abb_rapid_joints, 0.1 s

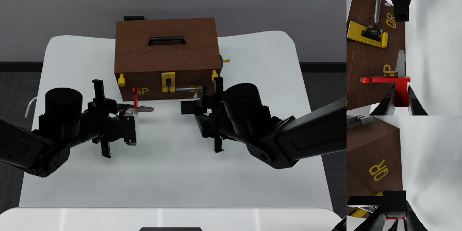R joints 36 103 28 38 -2 113, 315 -68 69, 61 50 -61, -70 0 -71, 26. L joints -23 104 24 47 19 73, 316 94 69, 55 -63 -55, -70 0 -71, 16. Camera 5 2 691, 43 -2 -90, -5 -100 0
T_ROB_R: MoveAbsJ [36.0,102.8,28.1,38.4,-2.5,112.9], vmax, fine, tool0;
T_ROB_R: g_MoveTo 25.7;
T_ROB_L: MoveAbsJ [-23.1,104.0,23.9,47.0,19.3,72.5], vmax, fine, tool0;
T_ROB_L: g_MoveTo 15.9;

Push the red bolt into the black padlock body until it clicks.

T_ROB_R: MoveAbsJ [36.7,103.1,28.4,39.0,-1.6,113.7], vmax, fine, tool0;
T_ROB_R: g_MoveTo 13.7;
T_ROB_L: MoveAbsJ [-23.7,103.5,24.0,46.1,17.8,72.0], vmax, fine, tool0;
T_ROB_L: g_MoveTo 0.0;
